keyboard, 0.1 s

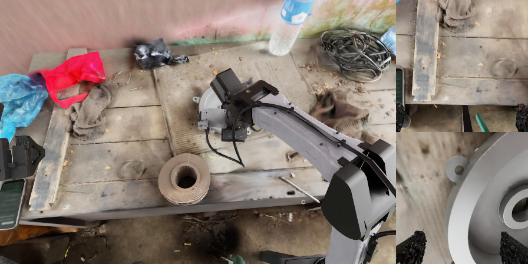R 98 638 309, -3 97 23, 2 -23 97, 63. L -346 408 141, -4 90 44, 100 0 8, 94. Camera 704, 0 91 42, 100 0 0

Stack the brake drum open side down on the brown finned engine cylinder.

R> f5 k1 x1
